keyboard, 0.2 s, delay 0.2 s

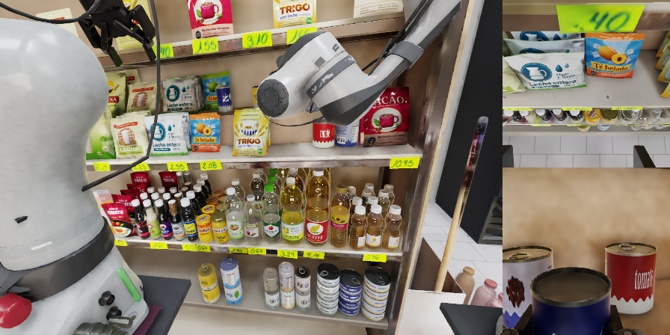R 187 76 752, 45 7 89, 89 2 -45, 54. L -268 -45 599, 9 89 45, 98 -1 -19, 88. Camera 242, -4 38 92, 100 10 0

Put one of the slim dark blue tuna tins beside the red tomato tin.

R> a17 f12 s17 k1 e1 x40
